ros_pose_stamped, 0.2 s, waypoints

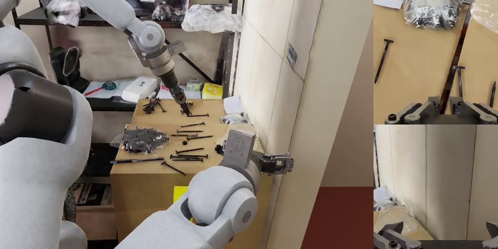R 425 -334 198, 93 28 -24, 28 -96 -1, 102. L 580 57 87, 38 -20 -90, -47 -88 0, 13. Camera -141 -630 595, 63 60 -49, 69 -72 1
right_pose: {position: {x: 0.4250, y: -0.3344, z: 0.1975}, orientation: {x: -0.781, y: -0.109, z: -0.608, w: 0.092}}
right_gripper: {position: 0.1018}
left_pose: {position: {x: 0.5805, y: 0.0568, z: 0.0867}, orientation: {x: 0.947, y: -0.237, z: 0.212, w: 0.052}}
left_gripper: {position: 0.0133}

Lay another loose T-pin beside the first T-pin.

left_pose: {position: {x: 0.5655, y: 0.0496, z: 0.0844}, orientation: {x: 0.948, y: -0.233, z: 0.210, w: 0.055}}
left_gripper: {position: 0.0139}
